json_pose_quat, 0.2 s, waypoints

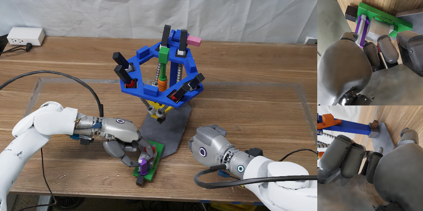R 424 -121 158, 76 -27 -59, -38 -92 -7, 54, tips -36 -135 237, -33 -200 239, -7 -141 131, 15 -145 126, 32 -144 124. L 384 75 81, -43 -41 -80, 66 -75 3, 16, tips -46 148 235, -46 173 236, -18 134 146, 1 139 144, 16 150 121. Camera 2 10 853, 61 3 -79, 5 -100 1
{"right": {"position": [0.424, -0.121, 0.158], "rotation": [0.056, 0.872, -0.187, 0.449], "gripper": 0.054, "thumb": [-0.036, -0.135, 0.237], "index": [-0.033, -0.200, 0.239], "middle": [-0.007, -0.141, 0.131], "ring": [0.015, -0.145, 0.126], "little": [0.032, -0.144, 0.124]}, "left": {"position": [0.384, 0.075, 0.081], "rotation": [0.126, 0.891, 0.328, -0.288], "gripper": 0.016, "thumb": [-0.046, 0.148, 0.235], "index": [-0.046, 0.173, 0.236], "middle": [-0.018, 0.134, 0.146], "ring": [0.001, 0.139, 0.144], "little": [0.016, 0.150, 0.121]}}

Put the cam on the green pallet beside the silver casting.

{"right": {"gripper": 0.056}, "left": {"position": [0.384, 0.075, 0.080], "rotation": [0.126, 0.890, 0.328, -0.291], "gripper": 0.039, "index": [-0.045, 0.172, 0.236]}}
